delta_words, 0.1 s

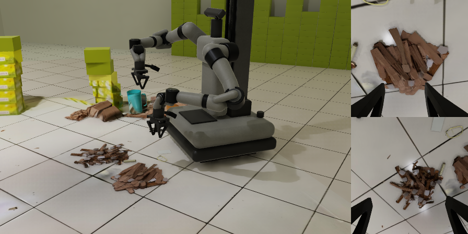R -195 510 1909, -1 100 -3, 37 -2 -93, 89. L -91 682 1620, -8 99 -9, 69 -1 -72, 49. Camera 876, 0 34 94, 100 0 0

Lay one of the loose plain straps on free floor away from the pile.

R close 1 L left 10 down 53 away 20 tipnear 2 ccw 11 tipleft 2 open 1
